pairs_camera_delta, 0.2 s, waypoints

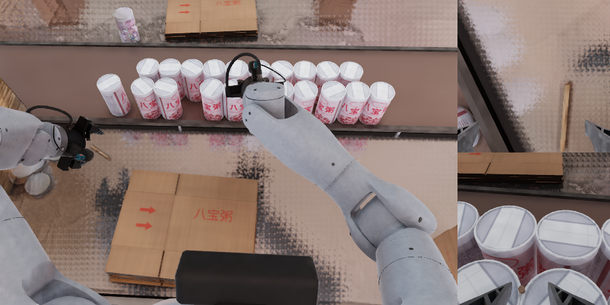R 57 -188 933, -5 -40 91, 100 -8 2, 22. L -366 -22 954, 25 1 97, -45 88 11, 70. Camera 880, -3 -51 -86

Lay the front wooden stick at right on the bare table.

R: position x=-8 y=+0 z=+3 rotation rx=+0.1 ry=-0.4 rz=-0.7 grip=-1 | L: position x=+0 y=-1 z=+0 rotation rx=+0.3 ry=+0.1 rz=+0.1 grip=-1
